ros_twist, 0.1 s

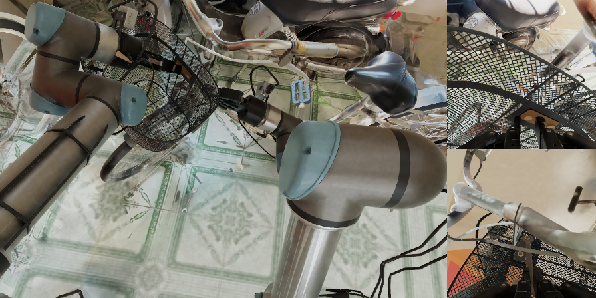R 575 -22 638, 23 87 43, 40 32 -86, 8. L 608 57 687, 24 -69 -69, -65 -64 41, 22. Camera 57 -24 1304, 45 -4 -89, -6 -100 2

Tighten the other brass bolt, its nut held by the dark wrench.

right_twist: {linear: {x: -0.005, y: 0.002, z: 0.005}, angular: {x: 0.05, y: 0.06, z: 0.06}}
right_gripper: {position: 0.000}
left_twist: {linear: {x: 0.000, y: 0.000, z: 0.000}, angular: {x: 0.00, y: 0.00, z: 0.00}}
left_gripper: {position: 0.022}
